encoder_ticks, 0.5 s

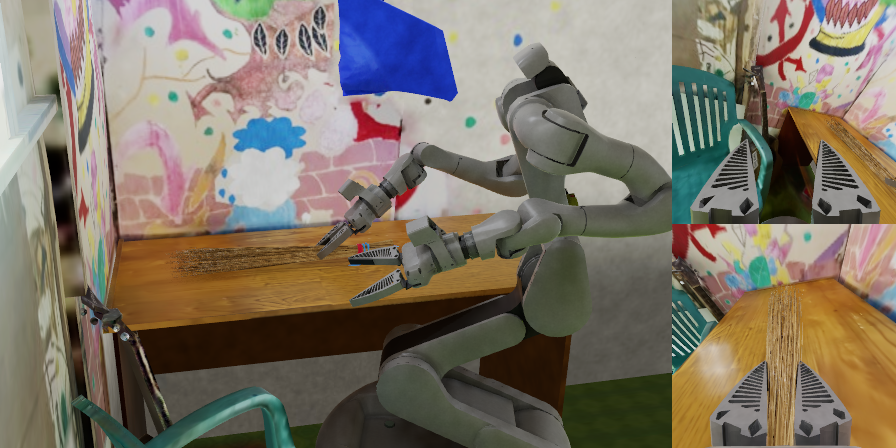R joints -90 -35 10 -134 48 -60 0, 503 -186 31, 69 38 -62, 37 -92 -16, 52. L joints 141 -18 -9 -167 -16 30 -11, 357 267 155, 93 2 -36, 14 -94 31, 118. Camera 195 1716 815, 13 -93 -34, -99 -14 0
1025,1652,2162,528,2600,1366,2050,52,3647,1839,1944,152,1865,2393,1922,118

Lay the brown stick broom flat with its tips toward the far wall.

1020,1650,2163,532,2598,1373,2052,99,3647,1839,1944,152,1865,2393,1922,118
